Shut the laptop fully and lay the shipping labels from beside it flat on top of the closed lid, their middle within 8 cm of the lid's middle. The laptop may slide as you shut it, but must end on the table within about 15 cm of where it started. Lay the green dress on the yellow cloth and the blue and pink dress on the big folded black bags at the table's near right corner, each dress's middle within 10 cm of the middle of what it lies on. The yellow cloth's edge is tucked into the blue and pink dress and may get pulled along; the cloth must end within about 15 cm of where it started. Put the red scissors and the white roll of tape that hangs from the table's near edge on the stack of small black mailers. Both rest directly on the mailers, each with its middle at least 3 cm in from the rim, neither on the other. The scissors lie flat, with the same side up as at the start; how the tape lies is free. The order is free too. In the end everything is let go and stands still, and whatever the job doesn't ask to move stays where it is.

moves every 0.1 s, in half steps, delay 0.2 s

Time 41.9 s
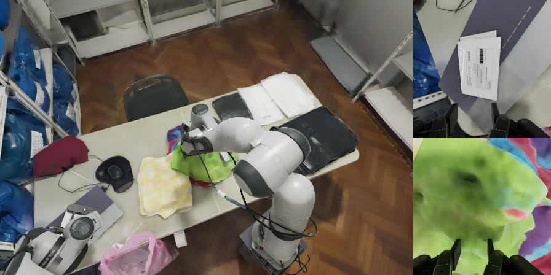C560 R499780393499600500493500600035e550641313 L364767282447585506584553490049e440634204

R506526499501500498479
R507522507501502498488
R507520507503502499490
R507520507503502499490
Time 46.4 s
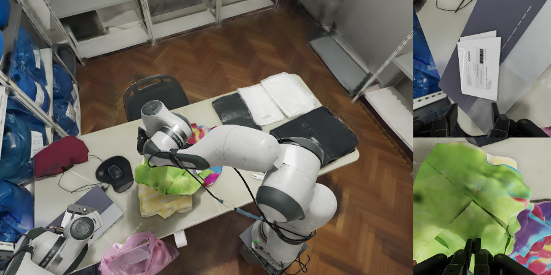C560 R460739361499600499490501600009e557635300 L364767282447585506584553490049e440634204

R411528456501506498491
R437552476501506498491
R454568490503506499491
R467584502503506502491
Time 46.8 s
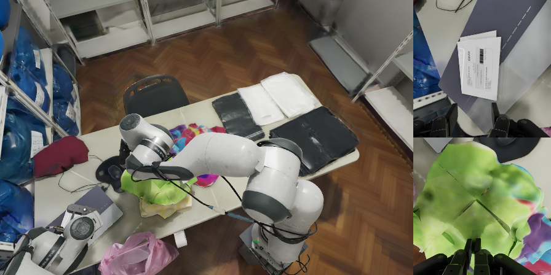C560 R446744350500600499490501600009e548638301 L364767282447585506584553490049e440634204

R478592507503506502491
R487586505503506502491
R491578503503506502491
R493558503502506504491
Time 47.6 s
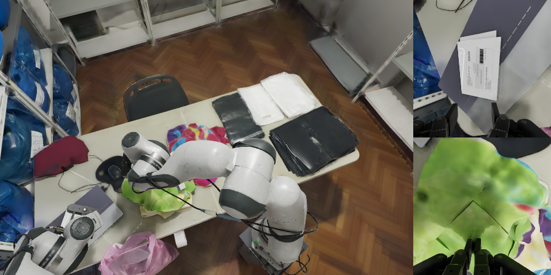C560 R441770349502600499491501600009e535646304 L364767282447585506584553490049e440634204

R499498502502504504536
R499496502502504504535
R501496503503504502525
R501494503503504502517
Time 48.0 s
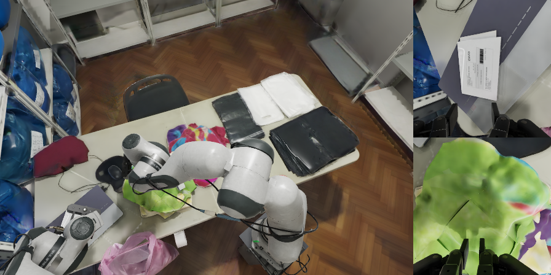C560 R441772349501600499491501600023e534647305 L364767282447585506584553490049e440634204

R499494504503504502508
R501494503
R502494501
R504494501
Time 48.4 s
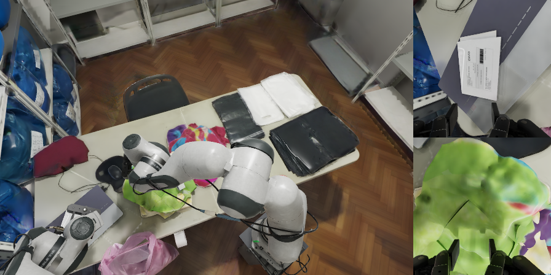C560 R440772349501600499492501600045e534647305 L364767282447585506584553490049e440634204

R504494501
R504494501
R504494501
R504496501
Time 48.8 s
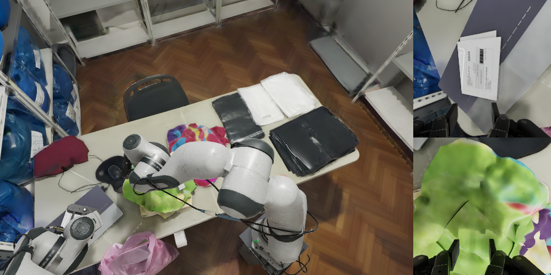C560 R440772349500600500493500600045e534646305 L364767282447585506584553490049e440634204

hold
hold
hold
hold
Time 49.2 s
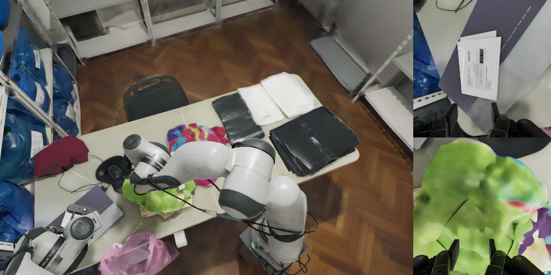C560 R441771349500600500493500600045e535646304 L364767282447585506584553490049e440634204

hold
R497488501
R497476501
R501444503
R505416503
R528414522498516499500
R548424540497530498500
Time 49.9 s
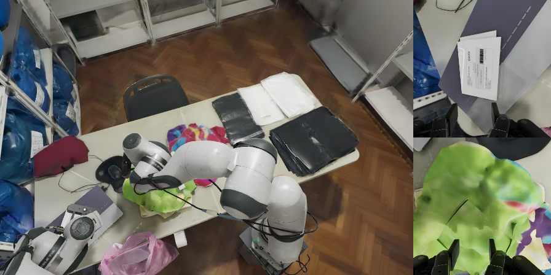C560 R441768350499600501493499600045e537645304 L364767282447585506584553490049e440634204

R579456569498550496506
R605488587498562496506
R621508596498572496509
R626516599497574498500
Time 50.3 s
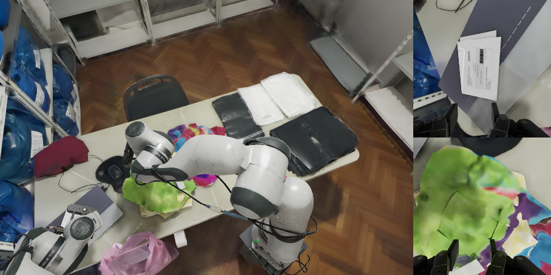C560 R447757357499600501509499600049e543641304 L364767282447585506584553490049e440634204

R618518596497576501507
R612518592499576502500
R602530585498574503506
R595540580498570503500
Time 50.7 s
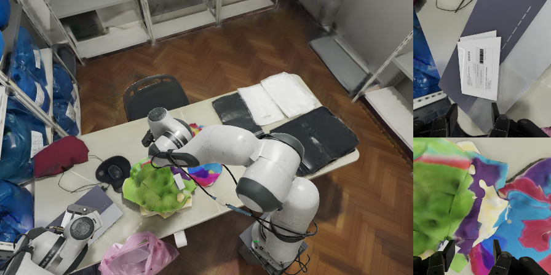C560 R466759374501600501546498589057e549639306 L364767282447585506584553490049e440634204

R587568577498548503500
R583592577498528503500
R569618572498514503500
R562634569
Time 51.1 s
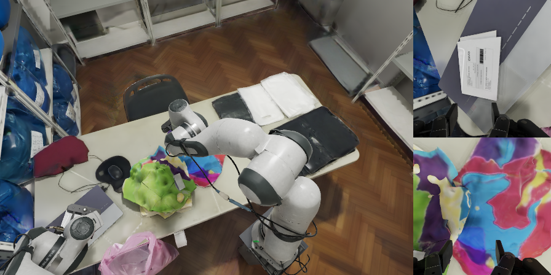C560 R481764385501600501570498572062e552639309 L364767282447585506584553490049e440634204

R541616557
R526592547
R506554531
R489526519
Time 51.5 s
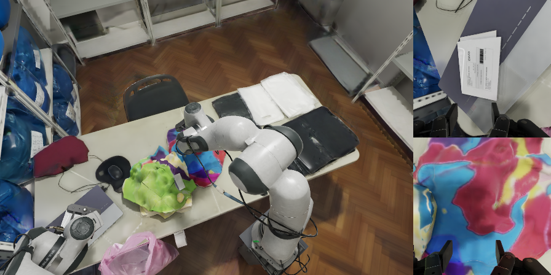C560 R494782395501600500575499566062e547643317 L364767282447585506584553490049e440634204

R481508516
R480502515
R483502515
R485504514
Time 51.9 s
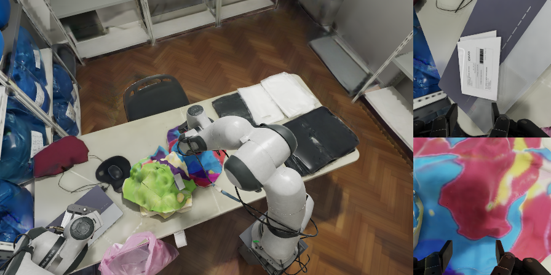C560 R496787397502600500575499567062e545646319 L364767282447585506584553490049e440634204

R489504512
R493506510
R498506506
R501504503
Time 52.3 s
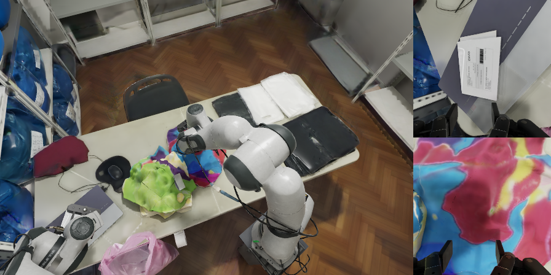C560 R494787398500600500574500567062e544646320 L364767282447585506584553490049e440634204

hold
R502498497
R502496497
R503496495
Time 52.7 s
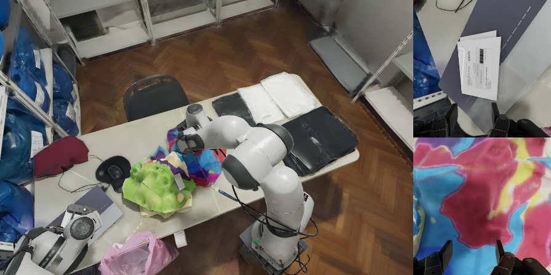C560 R494788399500600500574500568062e543647321 L364767282447585506584553490049e440634204

R502496497
R502496497
R502496497
R501496498
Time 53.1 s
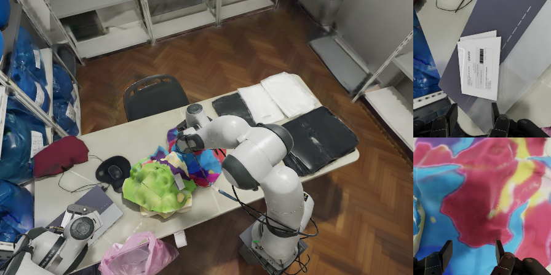C560 R494788399500600500574500568062e543647321 L364767282447585506584553490049e440634204

R501496498
R501504498
R501510498
R499530502
R498550503500502500500
R498564506
R496572509502504501500
R493564514
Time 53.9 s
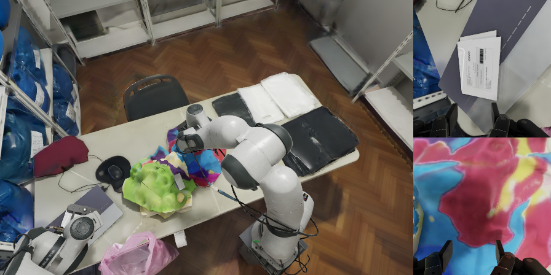C560 R495790398500600499574501567062e542648321 L364767282447585506584553490049e440634204

R493554514
R490546515
R488540514
R489536512
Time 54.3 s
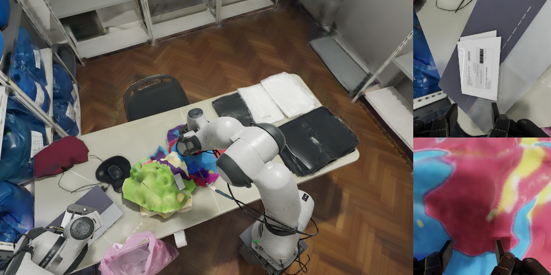C560 R495797398501600498575501566062e539652324 L364767282447585506584553490049e440634204

R490536510
R492532512
R492528512
R492522512
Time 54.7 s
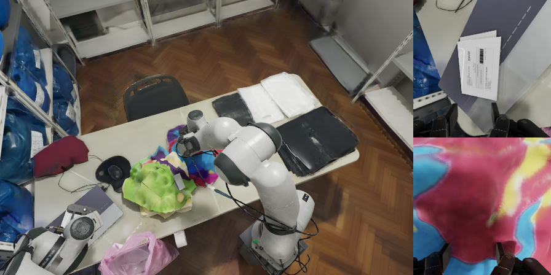C560 R495801398501600498575501566062e538654326 L364767282447585506584553490049e440634204

R492520512
R492520512503498502460
R492520512504498501460
R493520510504500501460
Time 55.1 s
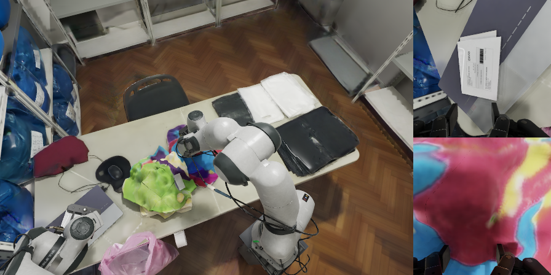C560 R495802398501600498575501566061e537654326 L364767282447585506584553490049e440634204

R495524504504500501460
R499526502503500499460
R501528498503500499469
R503528495501500498479
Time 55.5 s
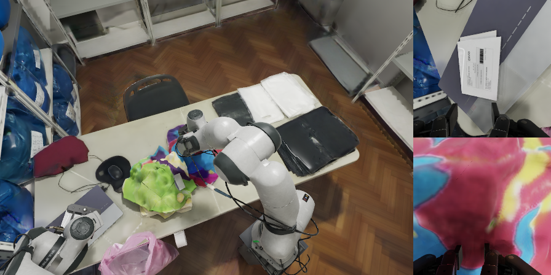C560 R494801400500600499575501566026e537654326 L364767282447585506584553490049e440634204

R505530493501500498488
R505528493501500498489
R505526493500500500489
R505524493
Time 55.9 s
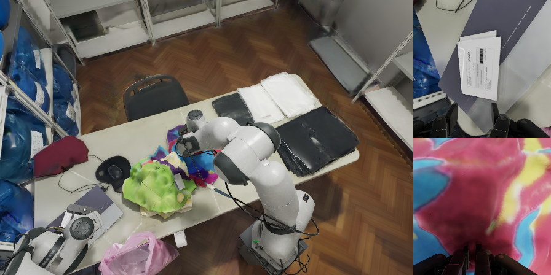C560 R493801400499600500575500566011e537654326 L364767282447585506584553490049e440634204

R505524493
R505524493
R505524493
R505524493
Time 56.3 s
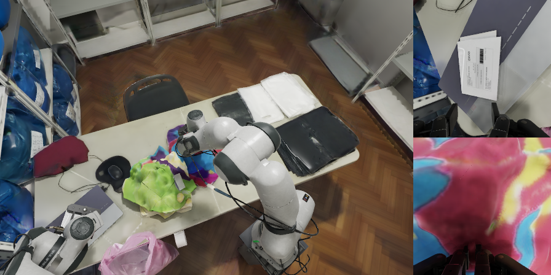C560 R493801400499600500575501567011e537654327 L364767282447585506584553490049e440634204

R505524493
R505524493
R505524493
R505524493
R505524493
R505524493
R505524493
R505524493
R505524493
R505524493
R505524493
R505524493
R503514495
R503506495
R502478497
R501452498
R500412500
R500376500
R500338500
R501314498
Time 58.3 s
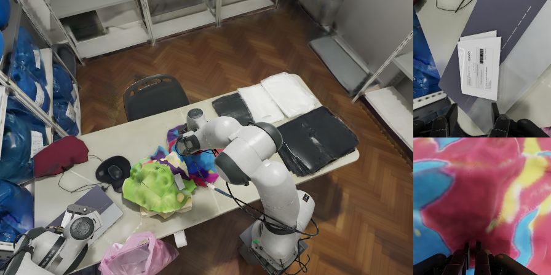C560 R493797400499600499574501567011e539652325 L364767282447585506584553490049e440634204

R504304498502506497490
R508302496502506497491
R519316496502504497491
R528330498
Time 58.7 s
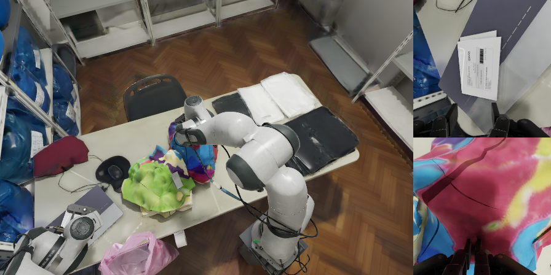C560 R492775401499600499574502567009e547644318 L364767282447585506584553490049e440634204

R552354499
R568374503
R597400511502504497491
R620420517
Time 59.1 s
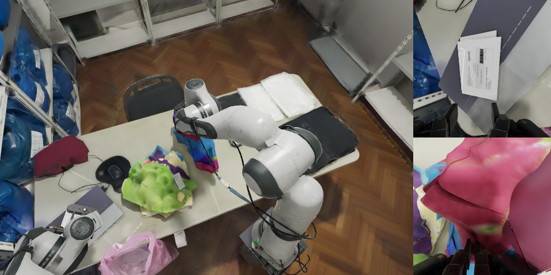C560 R495752402499600499574502567009e557638312 L364767282447585506584553490049e440634204

R649448523
R674470523
R688488523
R692496521
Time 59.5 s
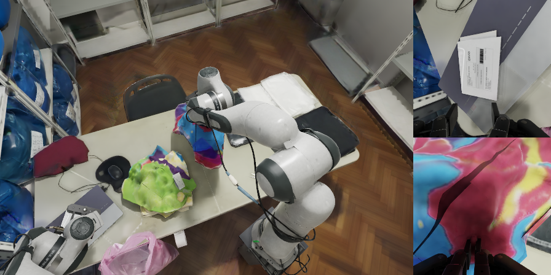C560 R511743407499600500575501566009e565635308 L364767282447585506584553490049e440634204

R689498521
R684498522
R680498527
R679500529
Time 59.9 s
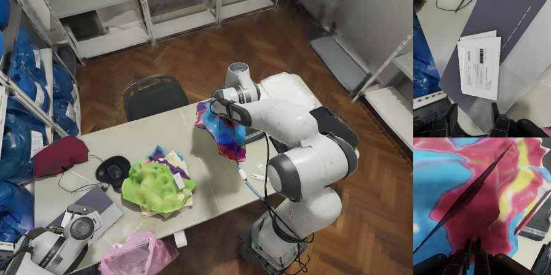C560 R540744413500600498576501565009e573634307 L364767282447585506584553490049e440634204

R679500533506498499491
R678502535
R677504540
R676508544
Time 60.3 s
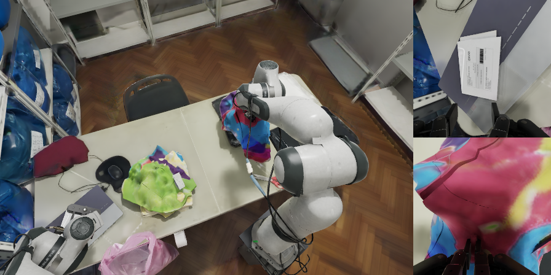C560 R568745418500600498576501565009e577634308 L364767282447585506584553490049e440634204

R673508552
R673508556
R668516553
R665522546
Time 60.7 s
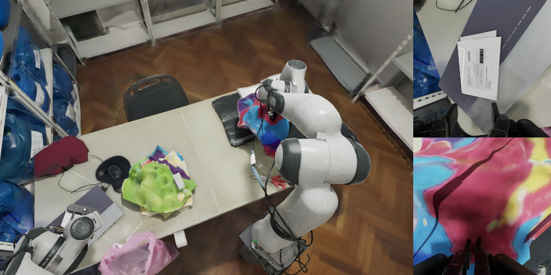C560 R596747421499600499576501565009e579635312 L364767282447585506584553490049e440634204

R655538532
R649550520
R639554511
R632554506
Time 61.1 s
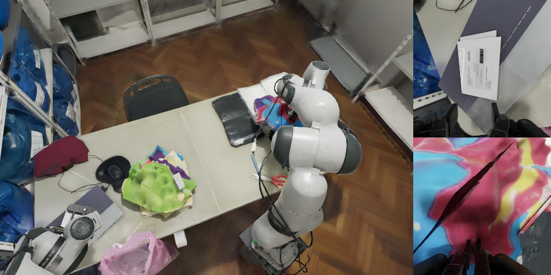C560 R620752425499600499576501565009e579639323 L364767282447585506584553490049e440634204

R623548505
R618544506
R608540506
R601540509
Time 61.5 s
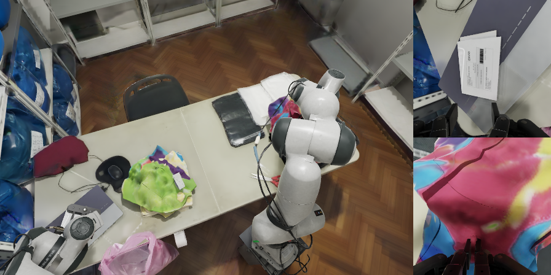C560 R640762423500600498576501565009e582644332 L364767282447585506584553490049e440634204

R595538510
R592538510
R582540511
R575546508
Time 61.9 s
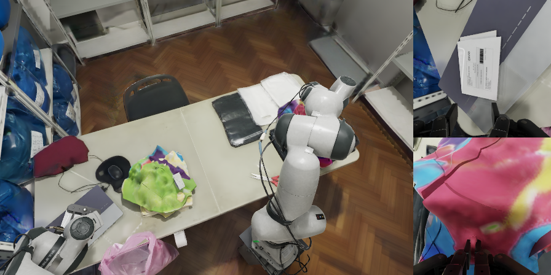C560 R655770421499600499576501565009e587650339 L364767282447585506584553490049e440634204

R564550505
R555554501
R542548500
R530540499
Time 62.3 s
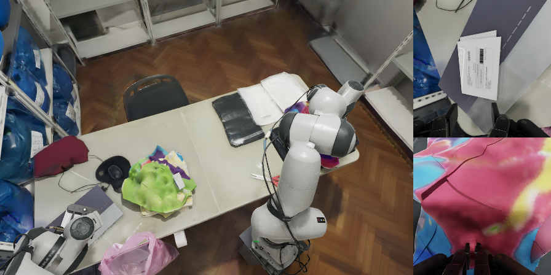C560 R666775421500600500576500565009e591655344 L364767282447585506584553490049e440634204

R517522504
R509504511
R505494511
R505492511
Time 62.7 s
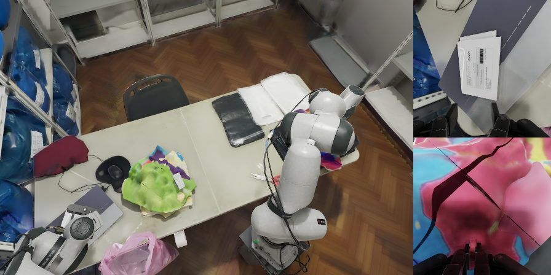C560 R670782420500600499576501566009e594659347 L364767282447585506584553490049e440634204

R505492511
R505492511
R503492509
R502494508
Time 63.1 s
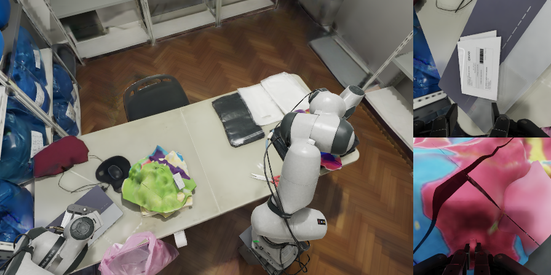C560 R670782420500600499575501566009e594659347 L364767282447585506584553490049e440634204

R501494506
R499496504
hold
hold
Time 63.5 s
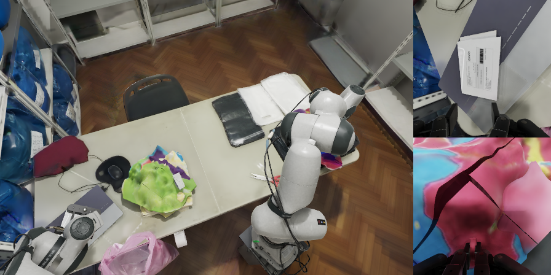C560 R671781421500600500575500566009e594659347 L364767282447585506584553490049e440634204

hold
hold
hold
hold
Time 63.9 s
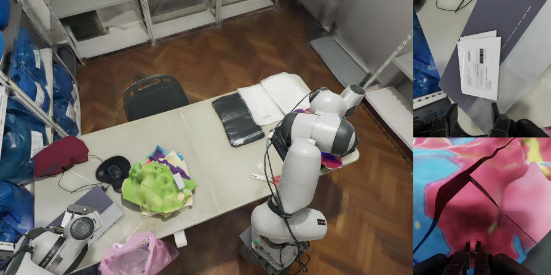C560 R671781421500600500575500566009e594659347 L364767282447585506584553490049e440634204

hold
hold
hold
R498500499499500502540
R498500499499500502540
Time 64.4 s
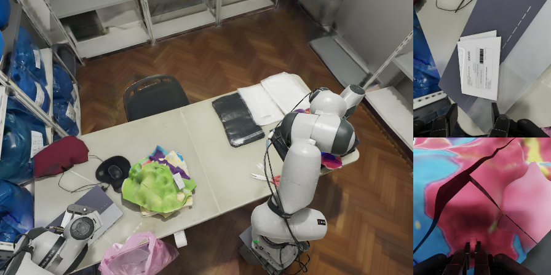C560 R671781421500600500575500566009e594659347 L364767282447585506584553490049e440634204

R498500499499500502538
R499500497499500502529
R501500496499500502520
R501500496499500502511
